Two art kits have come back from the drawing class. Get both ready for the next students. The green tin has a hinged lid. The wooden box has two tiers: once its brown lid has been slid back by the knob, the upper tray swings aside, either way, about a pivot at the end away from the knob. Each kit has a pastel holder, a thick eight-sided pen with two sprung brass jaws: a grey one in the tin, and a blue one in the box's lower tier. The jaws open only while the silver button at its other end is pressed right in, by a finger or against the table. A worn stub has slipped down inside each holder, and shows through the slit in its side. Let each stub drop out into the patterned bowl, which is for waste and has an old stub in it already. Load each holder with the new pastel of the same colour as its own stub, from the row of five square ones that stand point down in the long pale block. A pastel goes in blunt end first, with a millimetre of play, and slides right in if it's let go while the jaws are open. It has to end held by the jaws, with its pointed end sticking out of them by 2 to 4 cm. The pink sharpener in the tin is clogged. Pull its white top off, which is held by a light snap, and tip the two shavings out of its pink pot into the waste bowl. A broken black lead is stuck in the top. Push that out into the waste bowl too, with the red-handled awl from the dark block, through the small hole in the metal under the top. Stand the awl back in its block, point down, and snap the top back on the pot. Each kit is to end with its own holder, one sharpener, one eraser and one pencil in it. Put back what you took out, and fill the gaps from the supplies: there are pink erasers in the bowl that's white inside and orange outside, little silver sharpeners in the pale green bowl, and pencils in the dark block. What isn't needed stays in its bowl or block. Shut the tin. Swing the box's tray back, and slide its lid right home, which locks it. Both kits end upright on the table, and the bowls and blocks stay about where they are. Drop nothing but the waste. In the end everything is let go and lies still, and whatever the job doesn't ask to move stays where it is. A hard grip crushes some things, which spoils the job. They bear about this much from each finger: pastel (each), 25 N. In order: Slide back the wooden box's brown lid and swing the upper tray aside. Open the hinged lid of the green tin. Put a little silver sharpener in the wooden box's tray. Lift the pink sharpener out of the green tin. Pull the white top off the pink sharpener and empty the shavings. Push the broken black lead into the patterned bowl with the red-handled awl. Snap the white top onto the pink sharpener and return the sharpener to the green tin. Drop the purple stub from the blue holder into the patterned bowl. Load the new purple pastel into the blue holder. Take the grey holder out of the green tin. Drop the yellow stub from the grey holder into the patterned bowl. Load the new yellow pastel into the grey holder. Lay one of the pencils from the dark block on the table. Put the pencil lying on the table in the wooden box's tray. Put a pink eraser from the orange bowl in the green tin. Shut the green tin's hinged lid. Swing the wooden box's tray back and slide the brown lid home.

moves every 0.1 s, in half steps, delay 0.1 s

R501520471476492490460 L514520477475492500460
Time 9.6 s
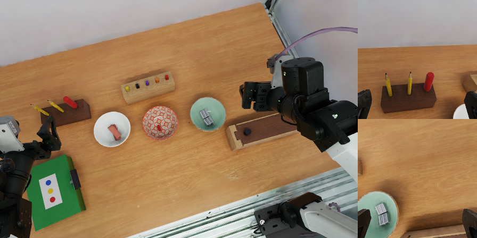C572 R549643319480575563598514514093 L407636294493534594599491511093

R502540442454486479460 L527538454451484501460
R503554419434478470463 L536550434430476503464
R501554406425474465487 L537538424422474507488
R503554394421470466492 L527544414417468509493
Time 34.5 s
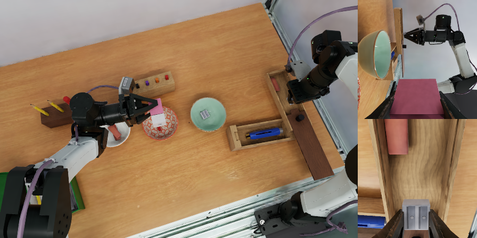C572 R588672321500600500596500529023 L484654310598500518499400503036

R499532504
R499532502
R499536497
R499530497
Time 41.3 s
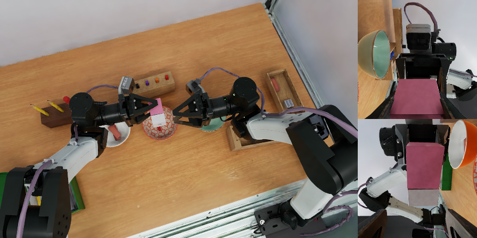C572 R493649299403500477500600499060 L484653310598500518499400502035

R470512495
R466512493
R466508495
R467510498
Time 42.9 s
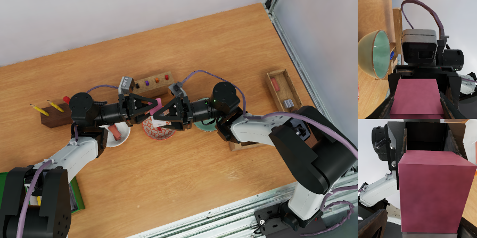C572 R480648296403499477499600500060 L484653310598500518499400502035

R500514500
R500512500
R501506498
hold
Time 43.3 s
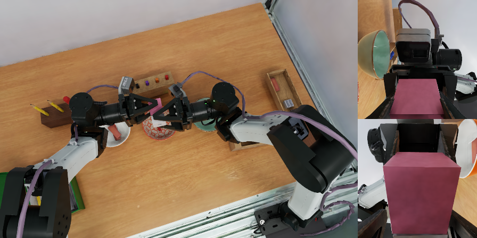C572 R480650297403500478500600498060 L484653310598500518499400502035

hold
hold
hold
R503498499500500500466
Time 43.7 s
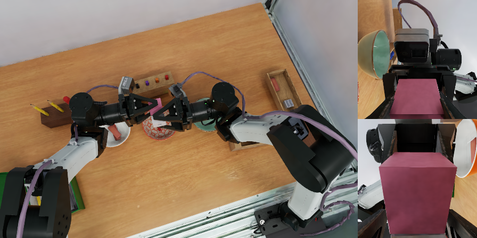C572 R480650297403500478501600497060 L484653310598500518499400502035

R503498499500500500466
R501498498500500500478
R501498498502500501491
R503498499502500501491
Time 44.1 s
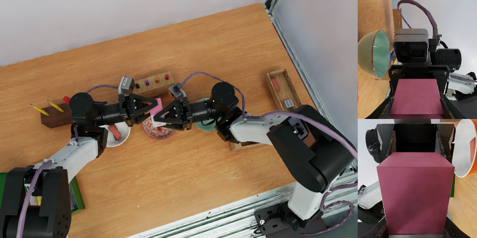C572 R480651297403500478501600497036 L484653310598500518499400502035

R501498498502500501491
R505498485 L495500515
R508498469 L493500529
R512498456 L488500544
R514498444 L486500556
R534500448500492500490 L482502557502494501490
R551500451500488500490 L476504555500488500490
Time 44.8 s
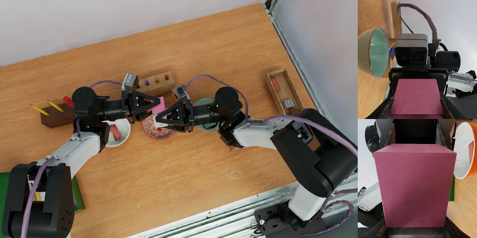C572 R482651294402501482502600497036 L486652312599499513499400501035

R566484485503504503490 L480518529511492504490
R572468506508518507490 L487532515525494506490
R572458517512534508490 L487538506539496510490
R567458521514544509490 L489540503547496511490
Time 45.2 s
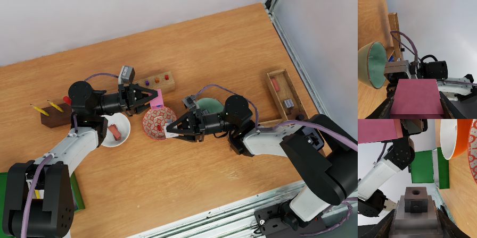C572 R490653290401503483505600492036 L485650316599499516501400492035

R565462527512552508490 L488542498553496513490
R564464535513558506490 L489542494555496513490
R545468536511544506490 L488538498543496510490
R528472530510530507490 L490532499545496510490
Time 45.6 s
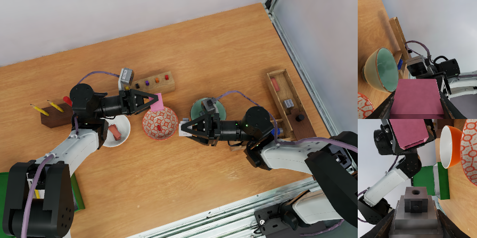C572 R500651291400504505503600494036 L484652314599501516506405470035

R512478523508518507490 L490530499549496510490
R510488516505510504490 L489532494553496511490
R509490511505508504490 L490532493557498512490
R508488507505506504490 L492532493559498513490
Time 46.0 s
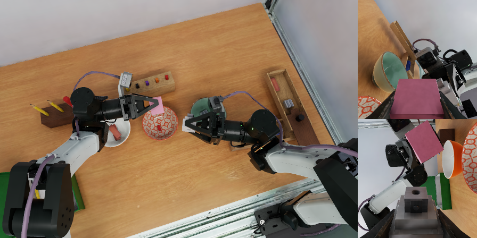C572 R501649294401503513502600495036 L484654313599502516509414450035

R506490506505504504490 L492530493561498513490
R504490501505502504490 L492530491563498514490
R502490501 L493530489563498514490
R502494501 L495528488563498514490
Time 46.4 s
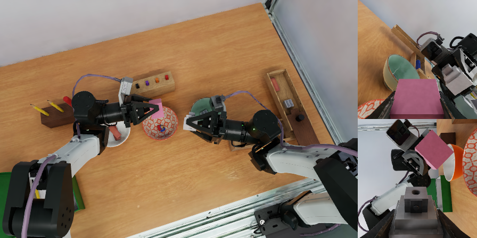C572 R502648295401501515501600497036 L484656312599503517514431429035

L495524488563498512490
L497522489563498512490
L500520487563498512490
L499518491548498509490
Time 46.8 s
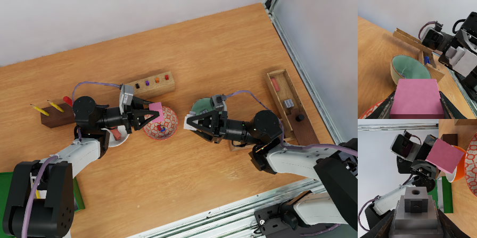C572 R502648295401500515500600498036 L484658309598503517517454413035

L499518491548498509490
L498516493549498510490
L498516493539498508490
L499514497527498507490
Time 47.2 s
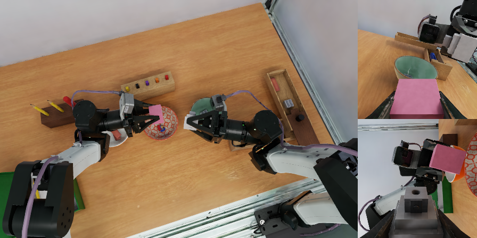C572 R502648295401500515500600498036 L484659308598504518519475405035

L497510501516498503490
L497508503508498502490
L497508501
L497510501
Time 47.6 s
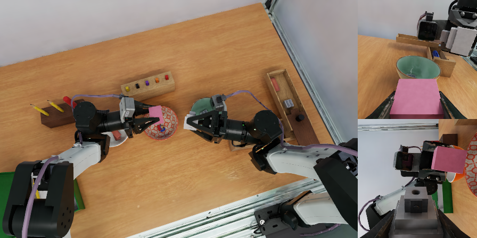C572 R502648295401500515500600498036 L484659307598504519519484403035

L497508501
L497508501
L499508502
L500508500
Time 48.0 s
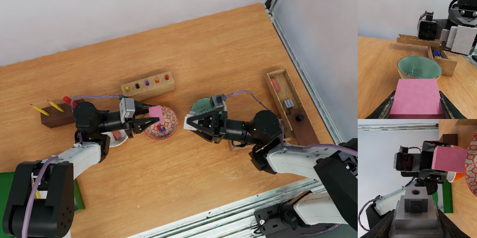C572 R502648295401500515500600498036 L484660308598504519520486403035

L500508500
L500508500
L500506500
L500506500
L500506500
L500504500
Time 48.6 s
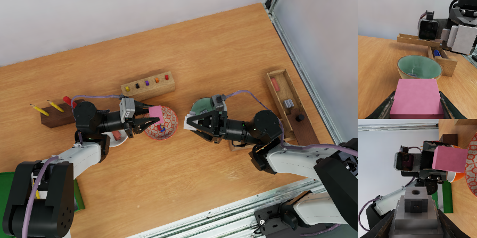C572 R502648295401500515500600498036 L484660308598504520520485403035

hold
L500504500
hold
hold
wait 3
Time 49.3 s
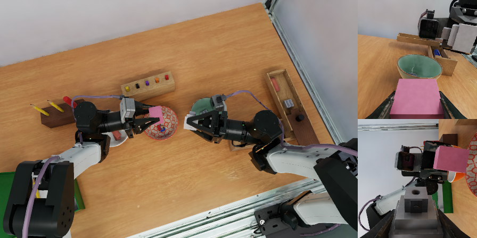C572 R502648295401500515500600498036 L484660308598504520520484403035

hold
L501472484498498499490
L502442469494496500490
L494438452470482503490
L485424447454468506490
L478438445443460515490
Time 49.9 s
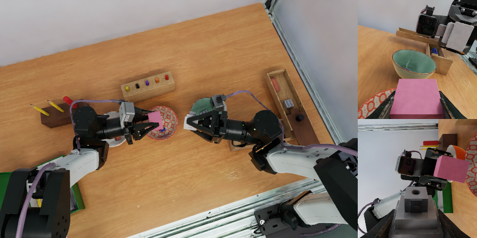C572 R502648295401500515500600498036 L483660302597508524525473407035

L475472448432456522490
L471510447421454529490
L469536440415454536490
L468550429414456544490
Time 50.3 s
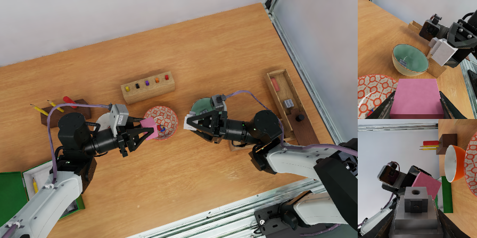C572 R502648295401500515500600498036 L479652295589526539546451427035

L466552424418460552490
L464552421420464558490
L461544425425466562490
L457540423432472568490
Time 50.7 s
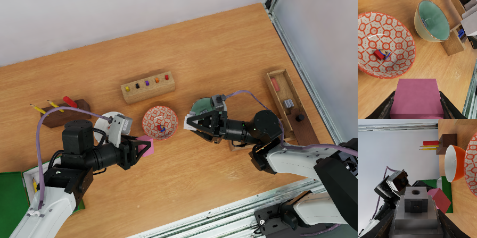C572 R502648295401500515500600498036 L475661284571561536571441461035

L453542418434474573490
L451542417437478579490
L448548418438480581490
L447564422441486584490
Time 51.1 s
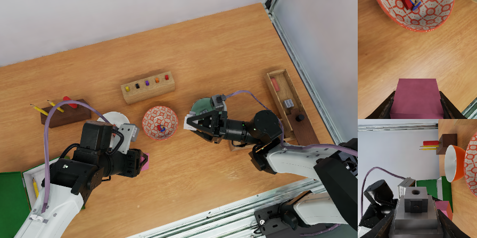C572 R502648295401500515500600498036 L471668273542589518591461484035

L445572422443488587490
L452574440460492565490
L461574464481492540490
L471554485494492519490
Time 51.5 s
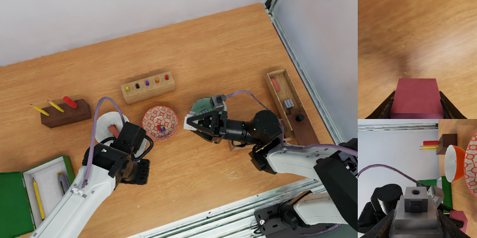C572 R502648295401500515500600498036 L466680263507600493599493491035

L482542496501494509490
L494524511505496504490
L498516514508496501490
L498508512506496500490
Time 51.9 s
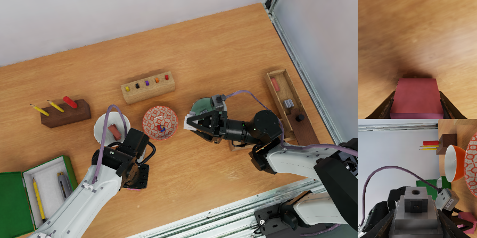C572 R502648295401500515500600498036 L464687260501599490600498492035

L499504508
L498502506
L498502506
L498502506
L498502506
L498502506
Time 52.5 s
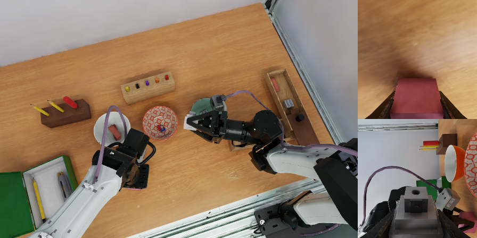C572 R502648295401500515500600498036 L464688260501600490600498492035

L498502506
L499502504
L499502504
L499502504
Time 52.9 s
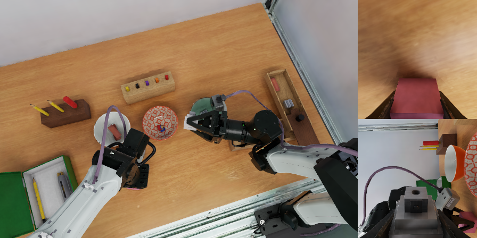C572 R502648295401500515500600498036 L464688260501600490600498494035

L499502504
L499502504
L499502504502500501518
L499502504502500501518
L499500504502500501514
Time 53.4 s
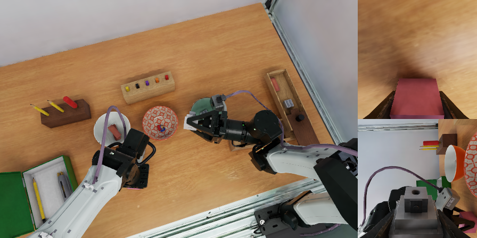C572 R502648295401500515500600498036 L464688261501600492600499494044

hold
L499496496
L499496496
L499492496
L499490496
L499458496
L499428497
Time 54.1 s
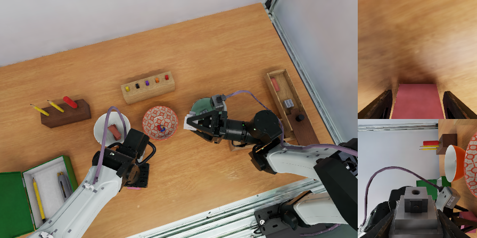C572 R502648295401500515500600498036 L463688261501600493600499494052

L477402526504496499500
L452386552513492500500
L423386576520486502500
L405394585524488504500
